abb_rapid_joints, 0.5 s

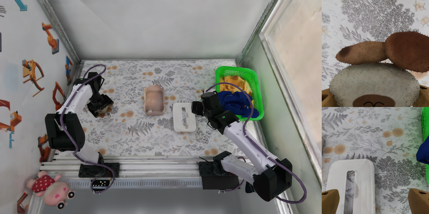R joints 26 57 44 -33 16 22, 283 -223 176, 72 3 -70, -3 -100 -8, 71. L joints -1 92 72 -67 1 -45, 295 299 112, 4 -3 -100, 70 -71 5, 66. Camera -164 -1 952, 49 -1 -87, -1 -100 1
T_ROB_R: MoveAbsJ [25.6,56.5,43.9,-33.2,16.5,22.1], vmax, fine, tool0;
T_ROB_R: g_MoveTo 70.6;
T_ROB_L: MoveAbsJ [-0.5,92.0,72.1,-66.8,0.6,-44.9], vmax, fine, tool0;
T_ROB_L: g_MoveTo 65.8;

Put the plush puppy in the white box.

T_ROB_R: MoveAbsJ [37.4,57.8,39.3,-39.5,22.1,32.0], vmax, fine, tool0;
T_ROB_R: g_MoveTo 70.2;
T_ROB_L: MoveAbsJ [-11.9,96.4,79.2,-67.9,-0.3,-65.5], vmax, fine, tool0;
T_ROB_L: g_MoveTo 24.5;
